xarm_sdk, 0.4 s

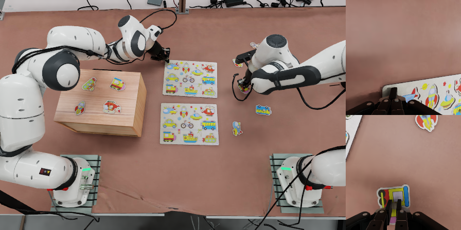R 424 -317 71, 0 0 -100, 34 -94 0, 12. L 615 88 20, -1 -51 -86, -1 -86 51, 0. Camera -52 39 1041, 31 2 -95, 0 -100 -2
right.set_servo_cartesian([423.7, -317.2, 70.8, 180.0, 0.0, 19.9])
right.set_gripper_position(117)
left.set_servo_cartesian([615.1, 87.8, 19.7, 149.6, 0.2, -0.5])
left.set_gripper_position(4)

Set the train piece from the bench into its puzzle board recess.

right.set_servo_cartesian([433.2, -214.7, 74.8, 180.2, 0.0, 36.6])
right.set_gripper_position(0)
left.set_servo_cartesian([614.1, 87.7, 4.6, 150.2, 0.3, -0.5])
left.set_gripper_position(0)
